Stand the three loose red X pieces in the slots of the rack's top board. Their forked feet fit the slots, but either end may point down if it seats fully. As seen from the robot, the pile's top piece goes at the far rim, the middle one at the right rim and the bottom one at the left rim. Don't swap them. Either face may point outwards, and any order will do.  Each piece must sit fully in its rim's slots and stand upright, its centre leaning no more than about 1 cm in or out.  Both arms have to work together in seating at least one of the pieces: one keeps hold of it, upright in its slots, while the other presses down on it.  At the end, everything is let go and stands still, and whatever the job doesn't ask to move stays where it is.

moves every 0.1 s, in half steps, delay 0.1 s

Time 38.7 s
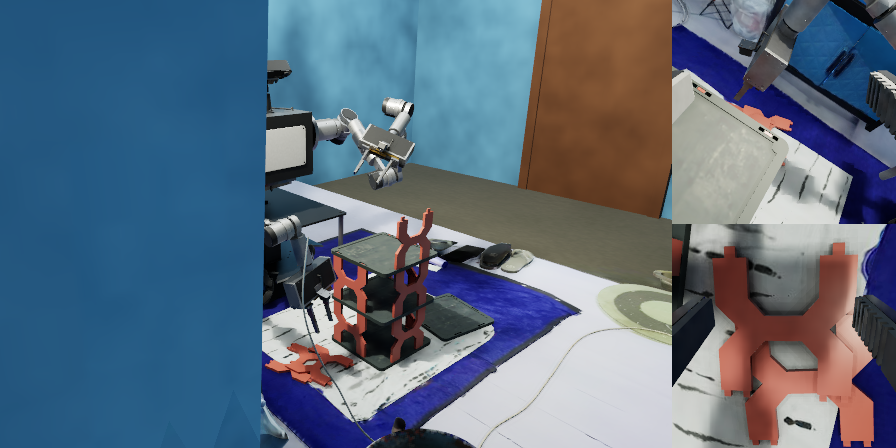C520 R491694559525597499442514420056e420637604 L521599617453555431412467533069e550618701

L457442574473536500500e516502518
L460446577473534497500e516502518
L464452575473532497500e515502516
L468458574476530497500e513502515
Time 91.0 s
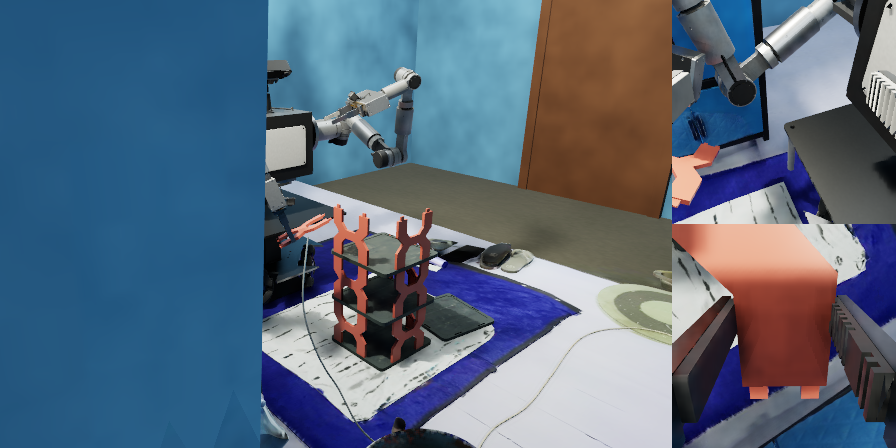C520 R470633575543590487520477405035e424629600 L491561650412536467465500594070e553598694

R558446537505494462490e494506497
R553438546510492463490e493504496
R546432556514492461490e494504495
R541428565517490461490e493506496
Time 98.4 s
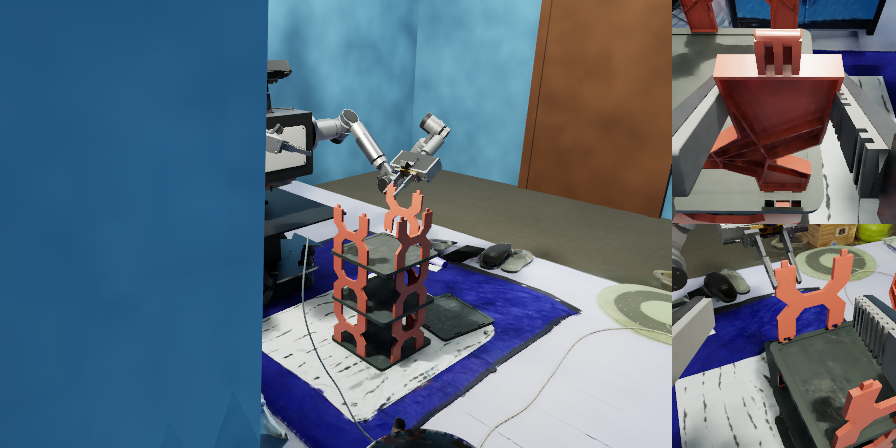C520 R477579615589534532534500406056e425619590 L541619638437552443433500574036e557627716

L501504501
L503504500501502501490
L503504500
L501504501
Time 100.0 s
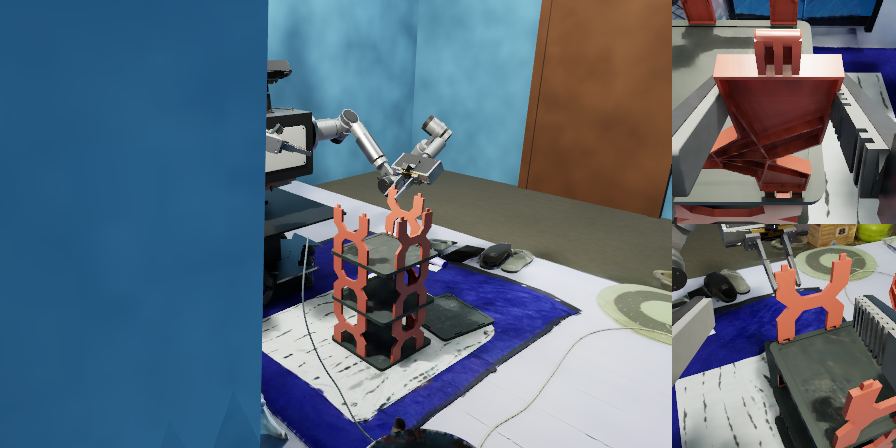C520 R477579615589534532534500406056e425619590 L542621639436552444434499575036e557628717

L503504503
L501504501
L501504501
L500504500
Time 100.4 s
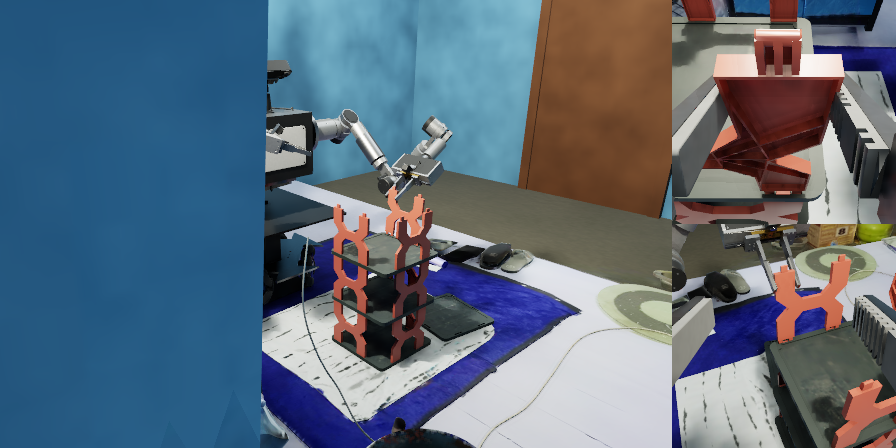C520 R477579615589534532534500406056e425619590 L543622639436552444434499575036e557628717

L500506500
L500500500
L500500500
hold
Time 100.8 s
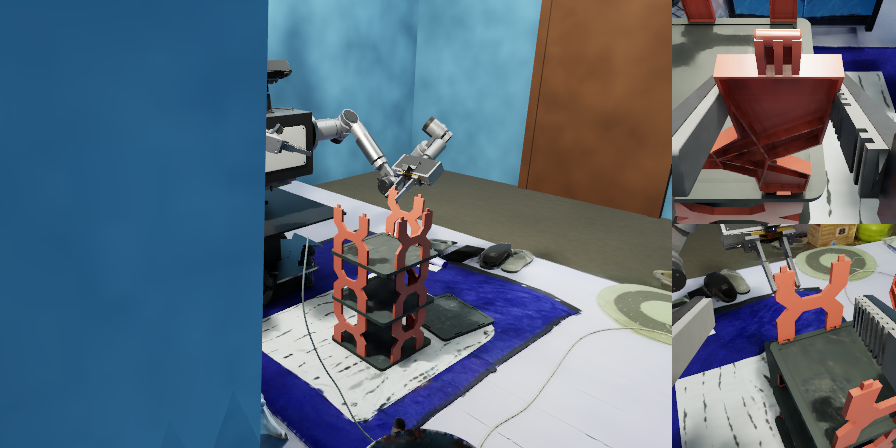C520 R477579615589534532534500406056e425619590 L543622639436552443434500575036e557629718

hold
L499500501
L497500503
hold
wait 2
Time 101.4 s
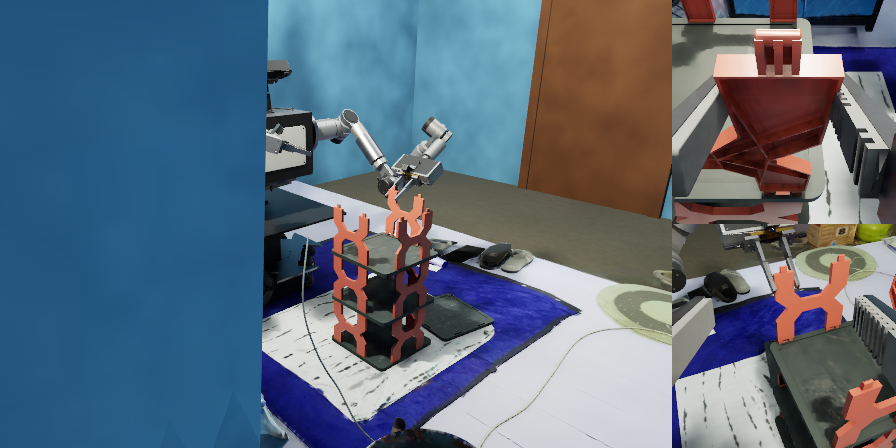C520 R477579615589534532534500406056e425619590 L543622639436552443434500575036e557629718

hold
hold
L500500503
hold
L501500501
L503500503
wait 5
L501500501
L501500501500498500490
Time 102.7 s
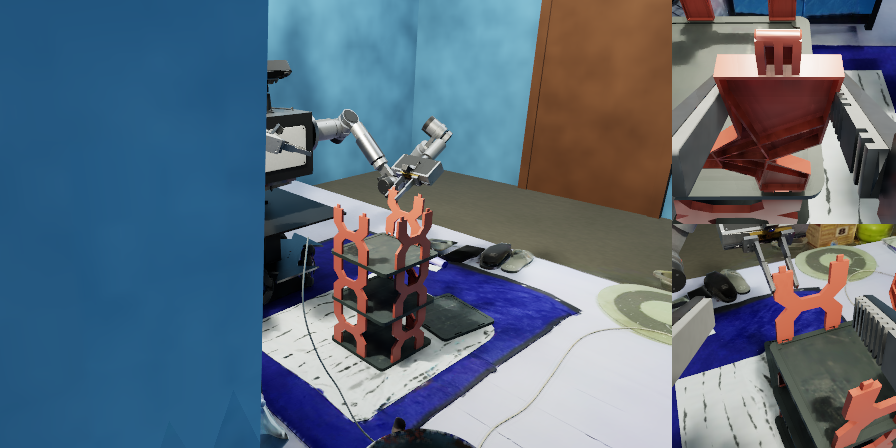C520 R477579615589534532534500406056e425619590 L543622640436552444434500575036e557629718

L501500501
hold
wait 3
L500502500
L500504500
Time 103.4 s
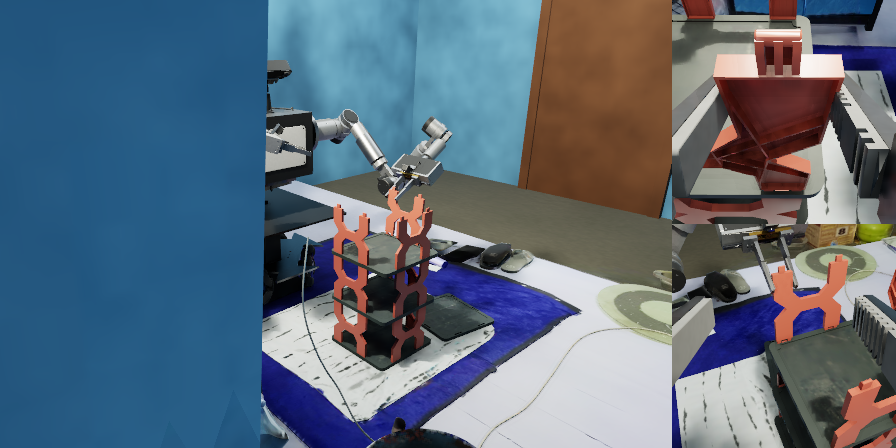C520 R477579615589534532534500406056e425619590 L543622640436552443433499574036e557629718

hold
L500504500
hold
hold
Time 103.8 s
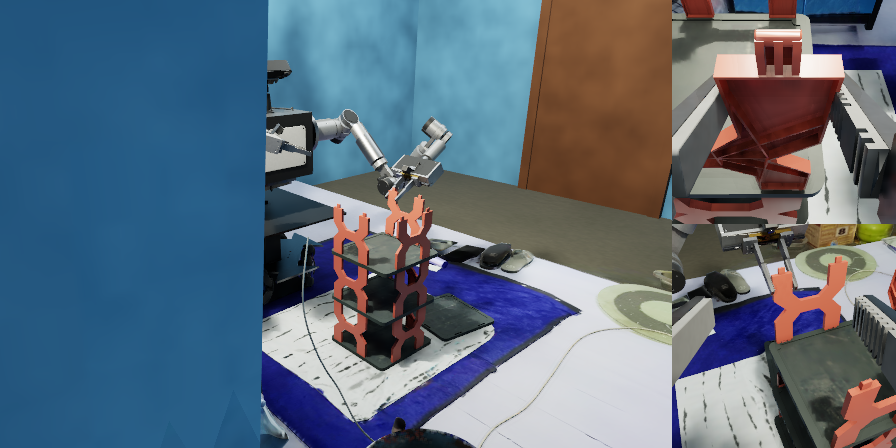C520 R477579615589534532534500406056e425619590 L543623640436552443433500575036e557630719

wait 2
L499500499
L497500497501498499490
L497500497503498497490
L498500496503500497490
L498502496503500497490
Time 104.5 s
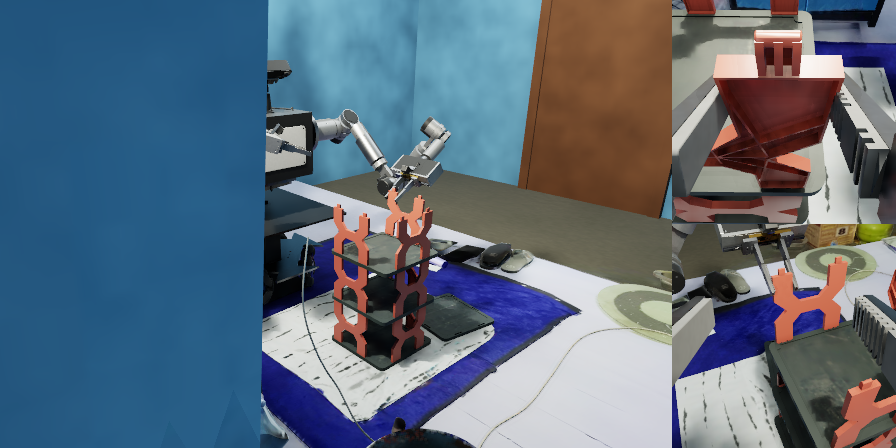C520 R477579615589534532534500406056e425619590 L543624640438554443433500574036e557630718

L497502497
L497500497503500497490
L497500497
L497500497503500497490
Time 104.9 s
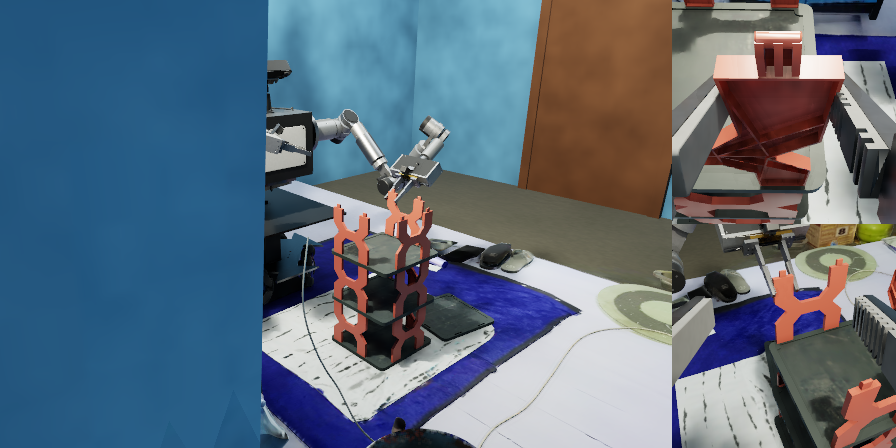C520 R477579615589534532534500406056e425619590 L542624639439556444433499574036e557629718

L497502497
L497502497503500497490
L497500497
L496500496504500498490
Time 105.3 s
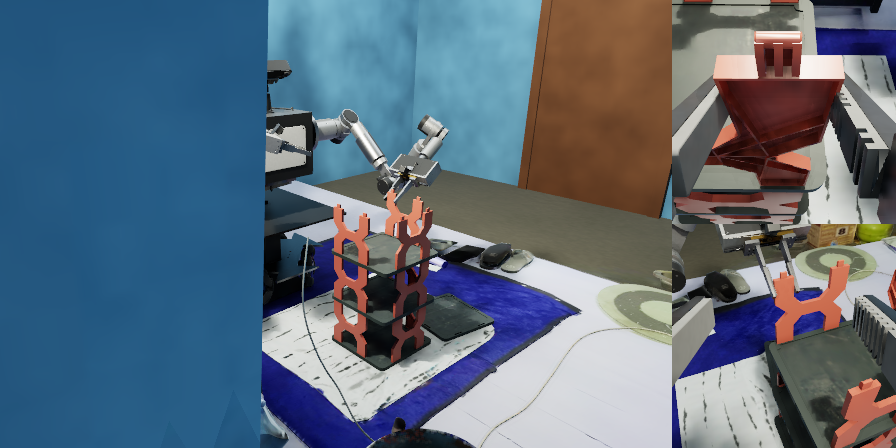C520 R477579615589534532534500406056e425619590 L542624639440558445433500574036e557628717

L497500497
hold
hold
hold
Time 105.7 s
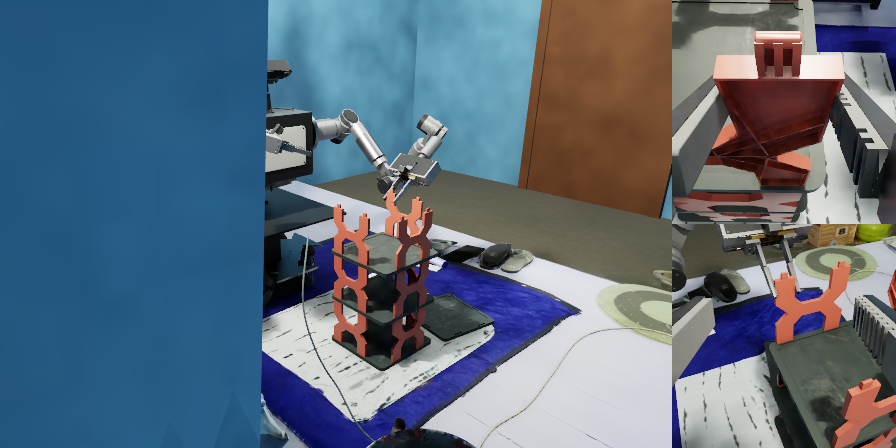C520 R477579615588534532534500406056e425619590 L541624638440560446433499574036e557627716

hold
L500504500
L500506500
hold
L500502500
L500504500
L500504500
L500500500
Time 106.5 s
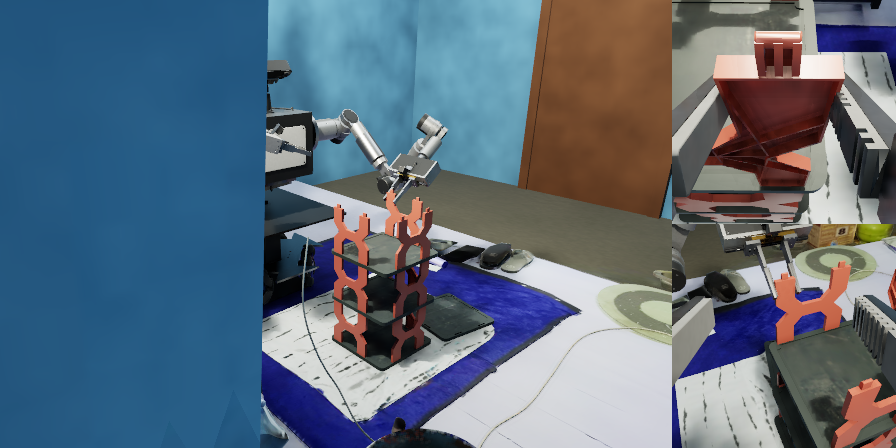C520 R477579615588534532534500406056e425619590 L541624638440559446433500574036e557627716

hold
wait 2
L500500500500500500527
L500500500500500500527
L500500500500500500522
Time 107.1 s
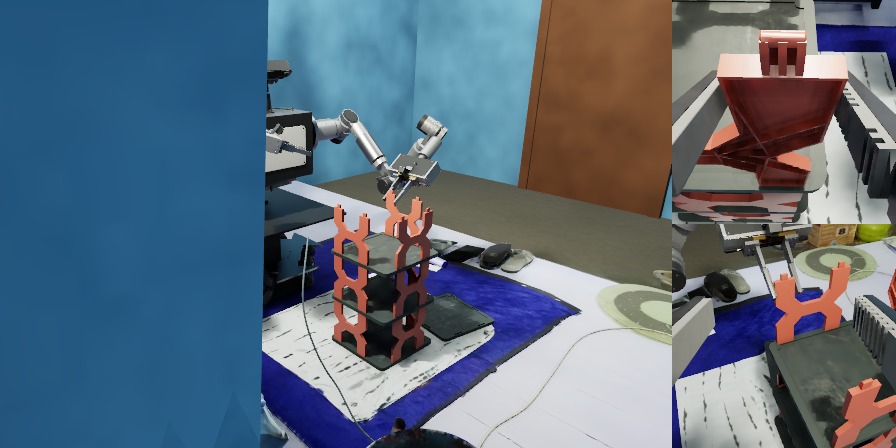C520 R477579615588534532534500406056e425619590 L542625638440560446433499574040e557628716

L500500500500500500509
hold
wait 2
L507480507500500500509
L516460515500500500509
